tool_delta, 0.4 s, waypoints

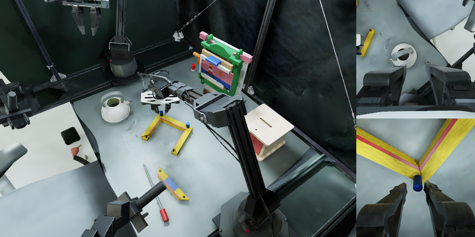R -75 742 678, 0 97 24, -100 1 -3, 23. L -323 432 783, -9 88 -47, -99 -4 12, 28. Camera 794, -1 76 65, 100 1 0

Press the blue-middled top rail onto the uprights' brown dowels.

R496503482498497500499 L500501499500500500501
